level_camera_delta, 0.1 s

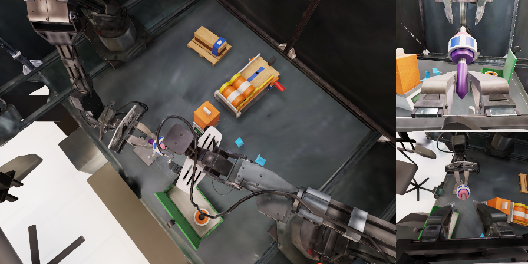R -60 581 129, -61 71 35, 51 1 86, 45. L -136 677 175, 87 -10 -47, -48 0 -88, 14. Camera 793, -1 96 29, 100 1 0

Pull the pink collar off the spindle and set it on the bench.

R498507503500501500501 L500500500500500500486
